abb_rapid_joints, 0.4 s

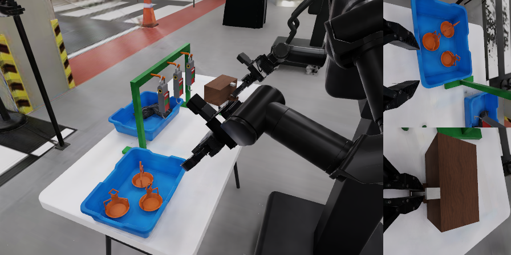R joints 13 -30 -5 -110 -60 52 -36, 410 -373 43, 55 -15 -82, -27 -96 0, 13. L joints 28 46 24 -133 73 62 26, 370 352 162, 60 -6 -80, -9 -100 1, 66. Camera 114 933 721, 32 -76 -57, -92 -39 0
T_ROB_R: MoveAbsJ [12.6,-30.4,-4.9,-110.3,-59.9,51.9,-36.3], vmax, fine, tool0;
T_ROB_R: g_MoveTo 13.0;
T_ROB_L: MoveAbsJ [28.3,46.1,23.8,-132.8,73.3,62.2,26.1], vmax, fine, tool0;
T_ROB_L: g_MoveTo 66.0;

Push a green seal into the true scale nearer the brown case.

T_ROB_R: MoveAbsJ [12.6,-30.4,-5.0,-110.4,-59.9,51.8,-36.2], vmax, fine, tool0;
T_ROB_R: g_MoveTo 28.2;
T_ROB_L: g_MoveTo 66.2;
